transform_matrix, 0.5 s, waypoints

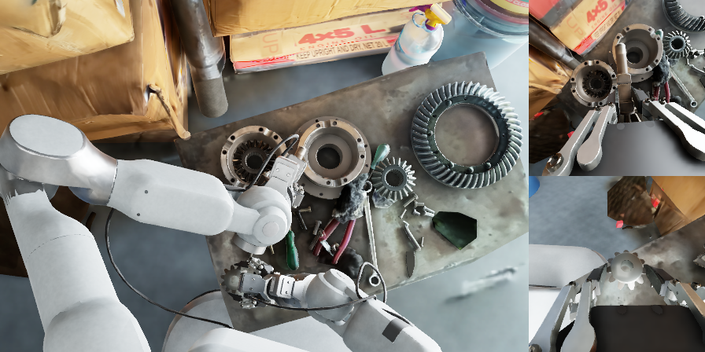R 133 144 46, -6 65 -76, 100 9 -1, 66. L 366 88 192, 35 -7 -93, -19 -98 0, 22. Camera 178 85 1399, 15 4 -99, 27 -96 0
right matrix: -0.063 0.996 -0.063 0.133 0.754 0.089 0.650 0.144 0.653 -0.007 -0.757 0.046; gripper: 0.066
left matrix: 0.917 -0.194 0.349 0.366 -0.182 -0.981 -0.066 0.088 0.355 -0.003 -0.935 0.192; gripper: 0.022

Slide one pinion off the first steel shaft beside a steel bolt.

right matrix: -0.070 0.996 -0.056 0.134 0.764 0.090 0.639 0.142 0.642 0.002 -0.767 0.014; gripper: 0.031
left matrix: 0.929 0.134 0.344 0.361 0.127 -0.991 0.042 0.084 0.346 0.005 -0.938 0.189; gripper: 0.000
